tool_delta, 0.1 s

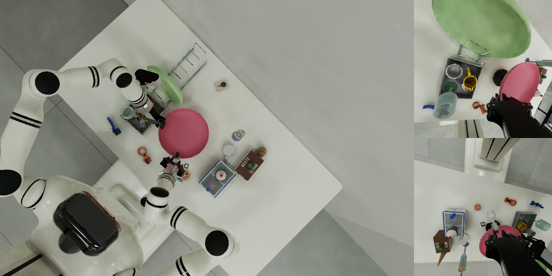R -102 1180 -2, 7 94 34, -84 -13 53, 21. L -166 1227 139, 26 89 -37, 87 -38 -32, 14. Camera 1354, 1 100 7, 100 -1 0

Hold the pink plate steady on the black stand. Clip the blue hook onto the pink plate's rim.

R497496499497501517501 L495499472500501497501
